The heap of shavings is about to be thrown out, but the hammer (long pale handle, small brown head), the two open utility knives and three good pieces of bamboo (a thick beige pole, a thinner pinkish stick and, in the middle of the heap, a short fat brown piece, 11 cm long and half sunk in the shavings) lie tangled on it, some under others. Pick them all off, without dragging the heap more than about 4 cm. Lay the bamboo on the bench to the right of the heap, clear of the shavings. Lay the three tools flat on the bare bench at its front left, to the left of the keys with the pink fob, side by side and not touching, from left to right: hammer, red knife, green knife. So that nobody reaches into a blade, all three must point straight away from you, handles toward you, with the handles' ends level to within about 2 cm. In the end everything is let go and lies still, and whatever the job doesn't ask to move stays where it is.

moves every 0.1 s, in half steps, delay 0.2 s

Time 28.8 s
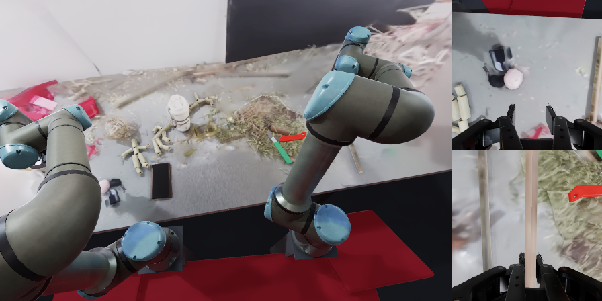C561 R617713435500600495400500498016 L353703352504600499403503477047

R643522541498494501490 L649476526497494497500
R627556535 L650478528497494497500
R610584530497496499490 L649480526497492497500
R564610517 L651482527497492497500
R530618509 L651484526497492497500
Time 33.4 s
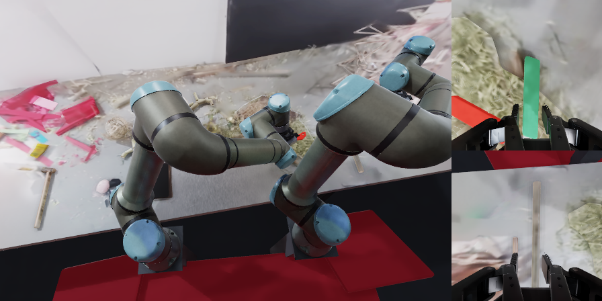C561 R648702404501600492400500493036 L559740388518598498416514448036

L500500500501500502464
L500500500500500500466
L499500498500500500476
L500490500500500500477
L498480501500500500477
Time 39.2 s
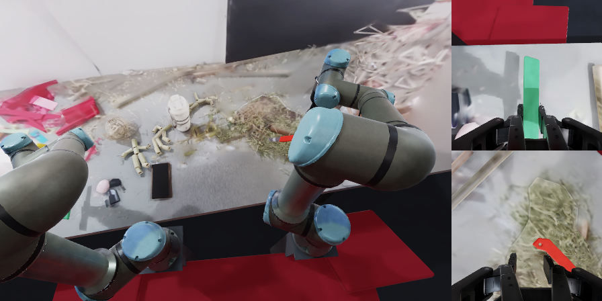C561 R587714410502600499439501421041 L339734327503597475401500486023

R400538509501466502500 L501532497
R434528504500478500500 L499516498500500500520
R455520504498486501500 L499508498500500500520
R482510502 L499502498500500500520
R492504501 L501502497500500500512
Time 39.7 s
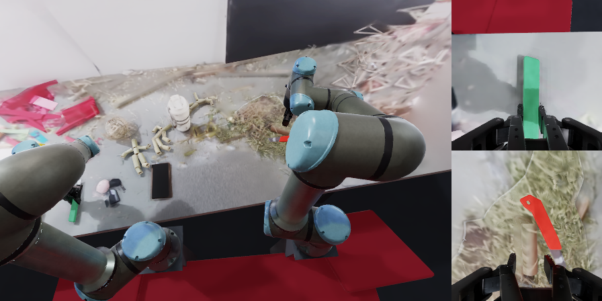C561 R565722411500600501463501407043 L339743327503597475401500486027

hold
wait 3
R499514503 L500486500
R497526503500498500500 L500472500
R495556504 L498434501
R495572504500496500500 L499406503
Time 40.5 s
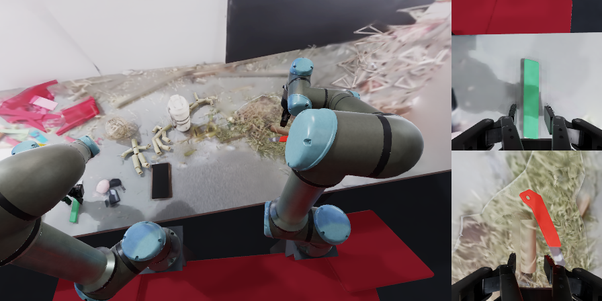C561 R563724412500600500464500407043 L339742327503597475401500486043

R497568503 L499386503
R498546501 L500386500
R499530498 L498414501
R499526498 L499442503
R500522500 L501478502
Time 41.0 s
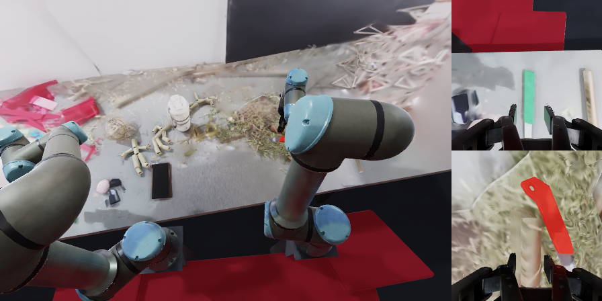C561 R562736413500600500466500406043 L339720327503597475401500486043

R500520500 L501490502
R500514500
R500508500
R500502500500500500460
R500500500500500500460
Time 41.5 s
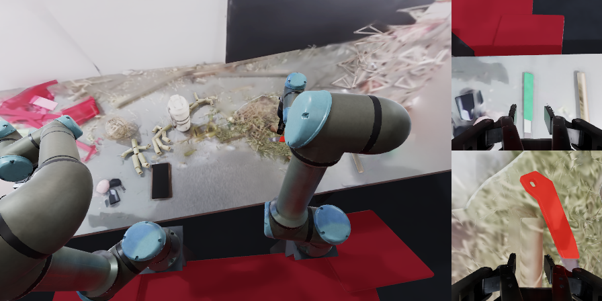C561 R562740412500600500466500406043 L339715327503597475401500486043

R499500498500500500460
R499502498500500500467
R499490498500500500467
R500480500500500500467
R500448500
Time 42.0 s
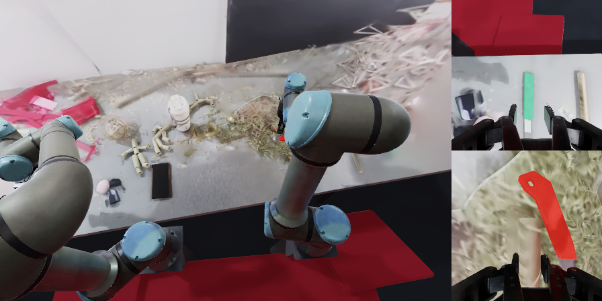C561 R562740412500600500466500406033 L339715327503597475401500486043

R499424504
R499404504
R499404503
R501426502
R501450502
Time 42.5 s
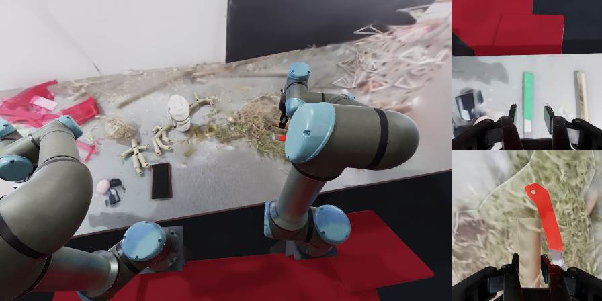C561 R562726412500600500466500406033 L339715327503597475401500486043

R501478502
R501488502
hold
hold
hold
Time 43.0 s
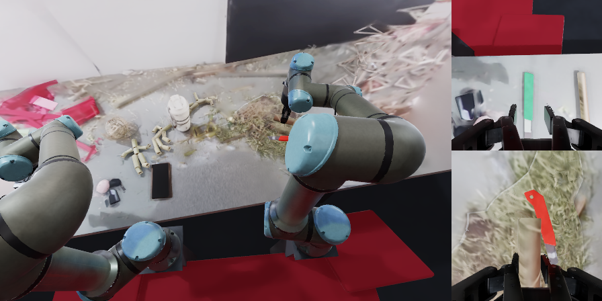C561 R562718412500600500466500406033 L339715327503597475401500486043

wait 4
R511500496500504500490 L511494503500498500500
R523498493500508500490 L523490507500496500500
R555498481500520500490 L558478517500490500500
R577496471500528500490 L583472524503484501500
R609494459500540500490 L614462535503478503500
R622490455500544500490 L628458539503476503500
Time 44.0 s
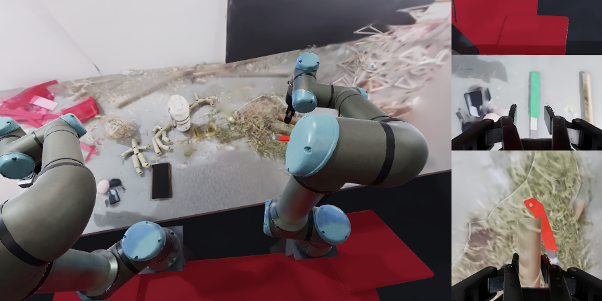C561 R569717410500600500459500409033 L345713329504597475402500482043

R635490451498550501490 L640458544501476502500
R637490450498550501490 L642458543503474501500
R637492450500550500490 L642462543501474504500
R637492448500548500490 L644464543501474504500
R635494449501548502490 L644470543501474504500
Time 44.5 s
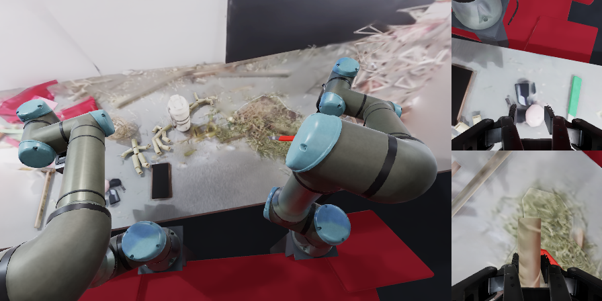C561 R598715400500600500429500430033 L375703339506597478407498464043

R637496450501548502490 L644472543503474503500
R638500452500546500490 L644474543501474504500
R638502452500546500490 L644476544501474504500
R636512453500544500490 L644480544501474504500
R636518453500542500490 L645482546501474504500
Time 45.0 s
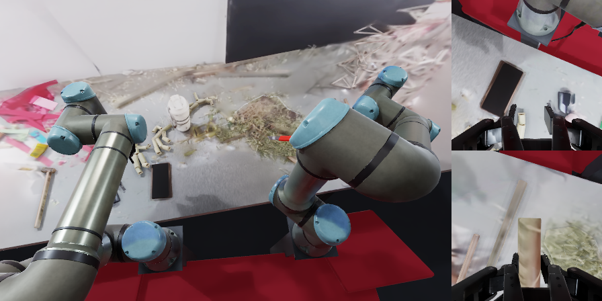C561 R630713389500600501408500461033 L408696349507598481417496445043

R625548456500536500490 L645488546501474504500
R613570460500532500490 L645490548501472504500
R567598474500518500490 L647494546501472504500
R528608489501508502490 L647496548499472504500
R499592498 L647502546499474504500
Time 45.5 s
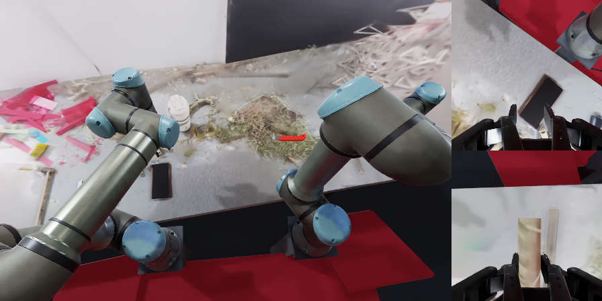C561 R658723379500600501400500490033 L442692360508598484431494428043

R499568498 L645506546499474504500
R497540499 L645510546499474504500
R497530499 L647514546499474504500
R497516499498500501521 L647518546499476503500
R497508499498500501521 L644522544499476503500
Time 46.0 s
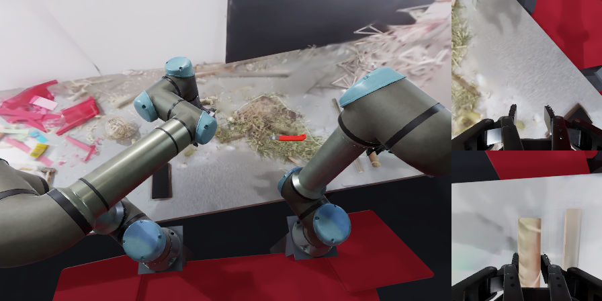C561 R660739379500600502400500492033 L475693371507599485448491415043

R497504499500500500521 L643526547499476503500
R498502501500500500513 L644530544499476504500
R498492501 L642534545499478504500
R497480499 L642538545499478504500
R500450500 L640542546499478503500
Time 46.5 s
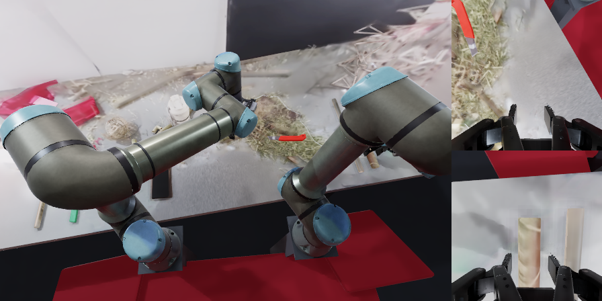C561 R660740379500600501400500492054 L509698381508599486465489407043

R500428500 L640546544499478503500
R491398518500500500508 L638550544499480503500
R481386531500500500508 L640552544497480503500
R466388559499500498521 L638556544497480503500
R457400570501500497514 L635558541497480503500
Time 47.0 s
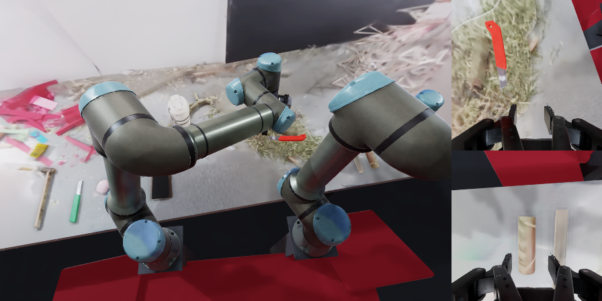C561 R659725380499600501400499492058 L541708392508599486482488402043

R456420573500500500522 L618554536499484503500
R462432560500500500510 L605548532499486503500
R473456542500500500512 L572534521499490503500
R483472526 L547524515499494503500
R493486511 L518512505
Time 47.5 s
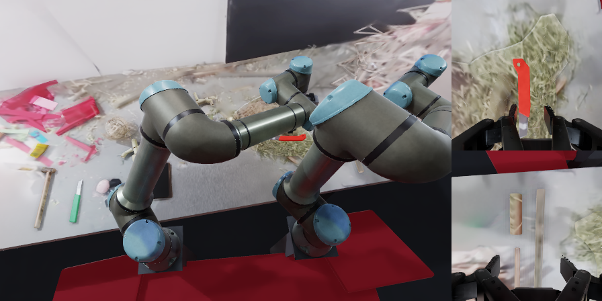C561 R650705394500600501400500493085 L569719400508599486496486401043

R497494505 L508508504
L500504500
L498504501
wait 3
L496516499
L495528497501500502500
L492556494501500504500
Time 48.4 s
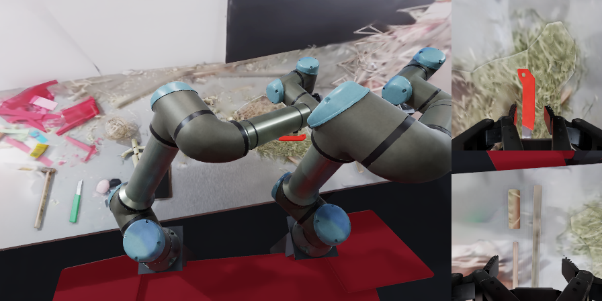C561 R649702396500600501400500493088 L573721402507599486497486401043

L493572492500502506500
L497566490
L499546492
L500530494
L501526496
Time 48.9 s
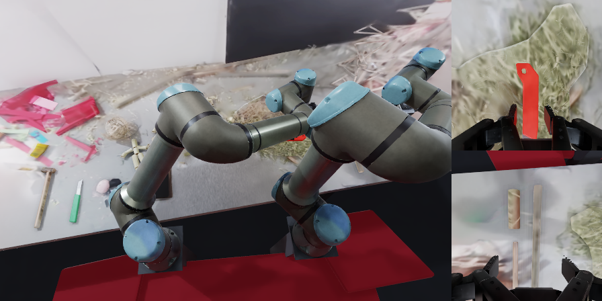C561 R649702396500600501400500493088 L572733400504599486497486401043

L503520497
L503520497
L501512497
L499506498
L499500498500500500460
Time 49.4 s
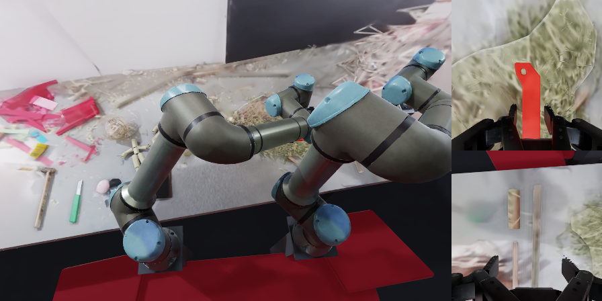C561 R649702396500600501400500493088 L572739400504599486497486401043

L499500498500500500460
L502498499500500500460
L500498500500500500473
L500488500500500500473
L500478500500500500473
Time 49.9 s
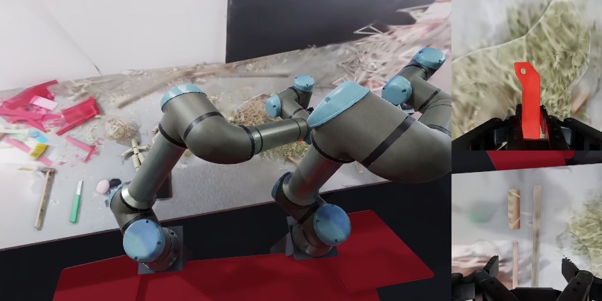C561 R649702396500600501400500493088 L572739399504599486497486401027

L500446500
L503422501
L503404501
L503404501
L503424501
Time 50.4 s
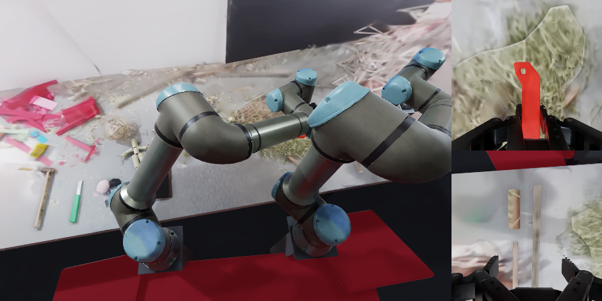C561 R649702396500600501400500493088 L572730399504599486497486401027

L503446501
L500476500
L500488500
hold
hold
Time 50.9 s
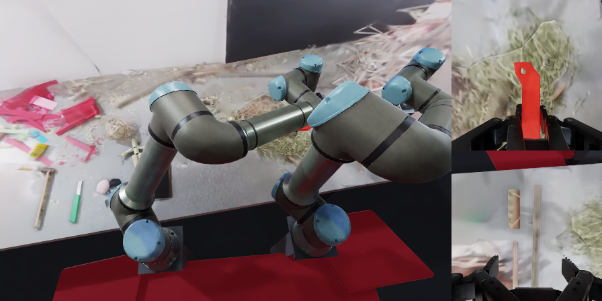C561 R649702396500600501400500493088 L572717399504599486497486401027

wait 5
L488494495
L477490493502504499490
L442478483502510499490
L415470477502516499490
L382458466502520499490
L369454464502522499490
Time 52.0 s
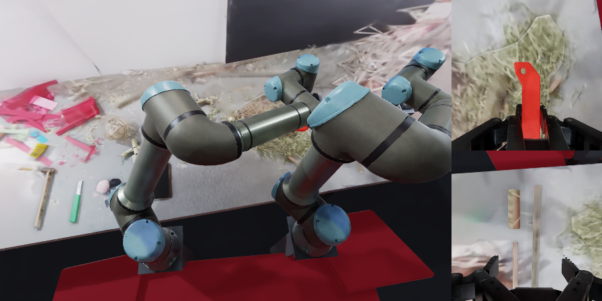C561 R649702396500600501400500493088 L566714397504599486493487401027

L359452459502524499490
L357454459502524499490
L356460457503526501490
L354462458503526501490
L356466457502526499490
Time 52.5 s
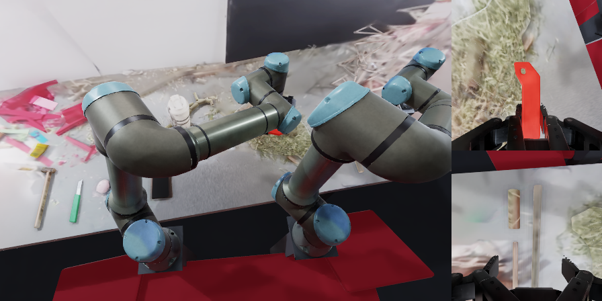C561 R649702396500600501400500493088 L535704388502599487475488404027

L354466456502524499490
L354472456502524499490
L352474457502524499490
L352480457502526499490
L351480455504526499490
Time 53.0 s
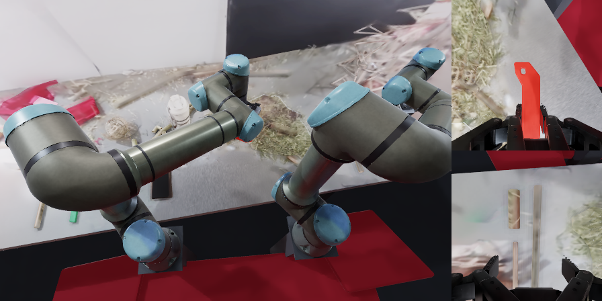C561 R649702396500600501400500493088 L502696378499599489456490411027

L351486455504526499490
L351488455502526499490
L351494455502526499490
L351494455502526499490
L349500455502526499490
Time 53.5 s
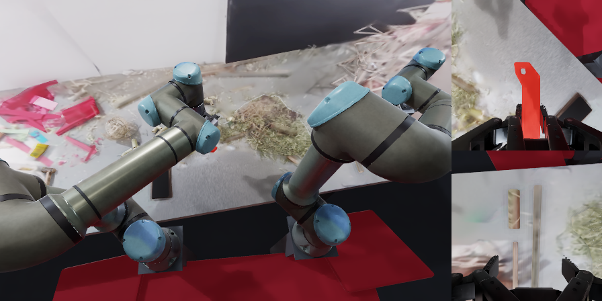C561 R649702396500600501400500493088 L468693367498600492438493422027

L351502455502526499490
L351506455502524499490
L351506453502524499490
L351510453502524499490
L353514452501524497490
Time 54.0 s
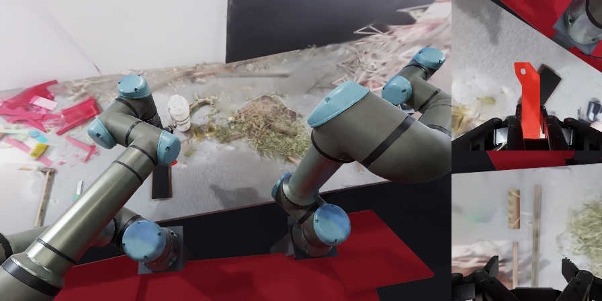C561 R649702396500600501400500493088 L433693357498600494423495436027

L353518454501524497490
L353520454499524498490
L353522454500524500490
L353526454499522498490
L353532454501520497490
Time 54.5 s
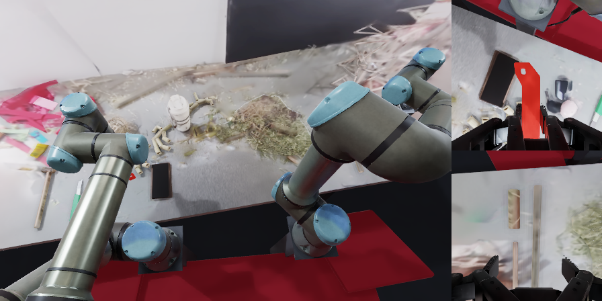C561 R649702396500600501400500493088 L399696346498600496412496453027

L356536456501520497490
L356538457502520499490
L358538457501520497490
L358542455499520498490
L358544457501520497490
